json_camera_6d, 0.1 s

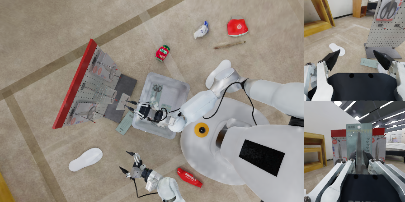R -125 11 714, -87 -38 -31, 37 -92 7, 19. L -168 338 861, -84 -32 44, 37 -93 4, 95. Camera 1184, 0 -4 -100
{"right": {"position": [-0.125, 0.011, 0.714], "rotation": [0.313, 0.059, -0.948, 0.374, -0.925, 0.066], "gripper": 0.019}, "left": {"position": [-0.168, 0.338, 0.861], "rotation": [-0.390, -0.198, -0.899, 0.372, -0.927, 0.043], "gripper": 0.095}}

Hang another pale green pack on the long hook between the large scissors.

{"right": {"position": [-0.124, 0.011, 0.714], "rotation": [0.314, 0.059, -0.947, 0.374, -0.925, 0.067], "gripper": 0.006}, "left": {"position": [-0.168, 0.337, 0.861], "rotation": [-0.390, -0.198, -0.899, 0.372, -0.927, 0.043], "gripper": 0.095}}
